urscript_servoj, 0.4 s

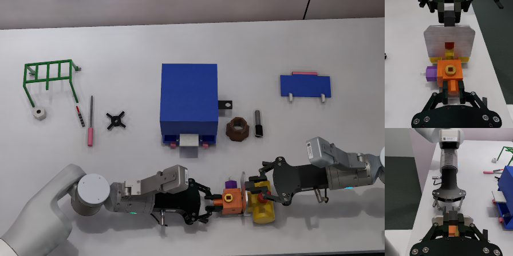R joints 81 56 -112 -74 78 -25 66, 436 -172 133, 4 96 -26, 100 -4 1, 14. L joints -56 31 82 -74 -49 1 -44, 434 -98 49, -2 -94 -35, -100 3 -1, 16. Camera 114 -25 1039, 45 -4 -89, -9 -100 0
servoj([1.4187, 0.9824, -1.9617, -1.2902, 1.3544, -0.4355, 1.1471]) # right
rq_move(205) # right
servoj([-0.9705, 0.5354, 1.4279, -1.2946, -0.8621, 0.0157, -0.7607]) # left
rq_move(196) # left

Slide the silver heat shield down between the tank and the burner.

servoj([1.3958, 0.9670, -1.9657, -1.2678, 1.3549, -0.4565, 1.1446]) # right
rq_move(255) # right
rq_move(255) # left
